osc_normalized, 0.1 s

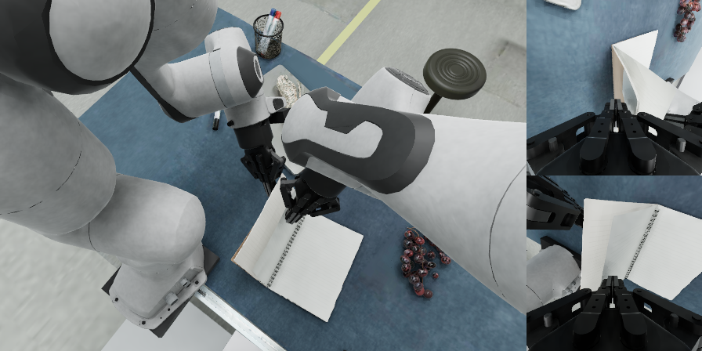R 199 65 161, -47 17 -86, 34 -87 -35, 1. L 239 145 110, -39 -61 -69, 6 -76 65, 1. Camera 0 -6 802, 34 24 -91, 57 -82 -1

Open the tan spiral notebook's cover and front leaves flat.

[-0.005, 0.024, 0.036, 0.020, 0.006, -0.001, 1.00, -0.002, 0.030, -0.020, 0.020, 0.005, -0.001, 0.99]
